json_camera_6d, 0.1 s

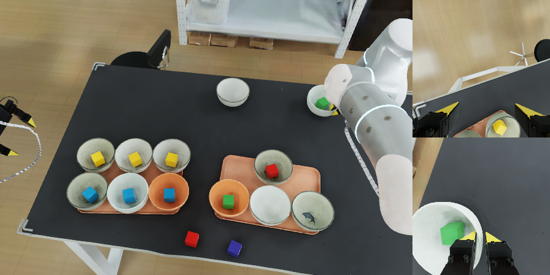R 430 -90 1153, -9 37 92, 37 87 -31, 9. L -503 1 939, 10 37 93, 37 -88 31, 84. Camera 940, 0 -58 -82
{"right": {"position": [0.430, -0.090, 1.153], "rotation": [0.924, -0.313, 0.219, 0.371, 0.874, -0.314], "gripper": 0.009}, "left": {"position": [-0.503, 0.001, 0.939], "rotation": [-0.923, -0.313, 0.223, 0.371, -0.877, 0.306], "gripper": 0.084}}

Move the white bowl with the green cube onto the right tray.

{"right": {"position": [0.428, -0.100, 1.138], "rotation": [0.924, -0.312, 0.220, 0.370, 0.874, -0.315], "gripper": 0.000}, "left": {"position": [-0.503, 0.001, 0.939], "rotation": [-0.923, -0.313, 0.224, 0.372, -0.876, 0.306], "gripper": 0.084}}
